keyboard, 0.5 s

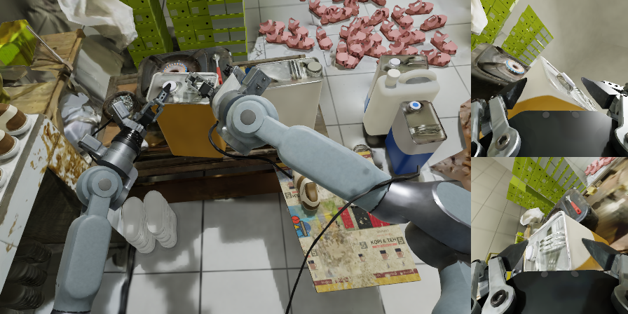R -140 601 596, -44 47 77, 64 76 -10, 101. L -249 604 600, 38 -3 93, 64 -72 -29, 101. Camera 1166, -8 84 53, 100 9 0

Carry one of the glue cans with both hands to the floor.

R> d2 r6 w2 L> r6
